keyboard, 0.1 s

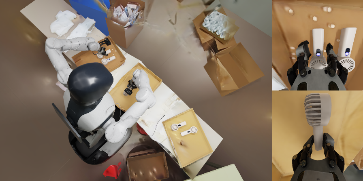R -50 1395 458, -33 94 -11, -77 -19 61, 30. L -311 1390 824, 31 93 20, 56 -1 -83, 55. Camera 1423, 0 96 29, 100 0 0

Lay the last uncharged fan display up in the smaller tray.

R> r10 s1 x19 L> r9 s1
